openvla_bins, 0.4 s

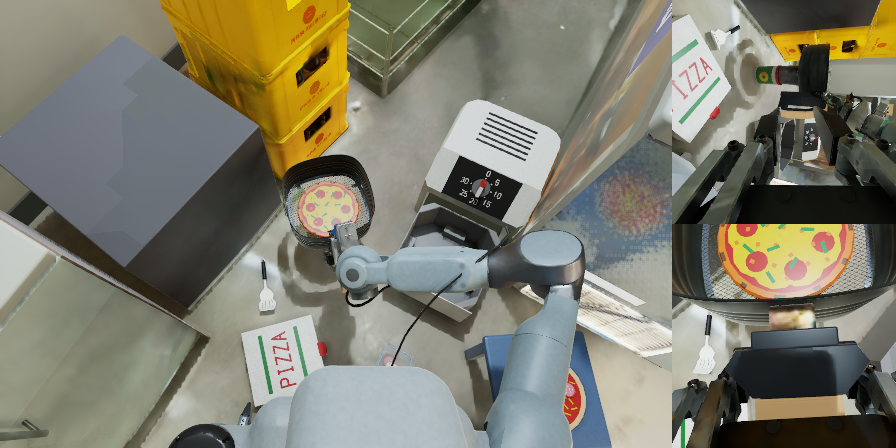R 14 70 1226, -11 -7 99, 97 -22 9, 60. L -194 413 1029, 17 -75 63, 7 -63 -77, 30. Camera 1449, -1 -37 -93

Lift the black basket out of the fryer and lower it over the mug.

128 132 138 128 128 128 48 128 128 128 128 128 128 75
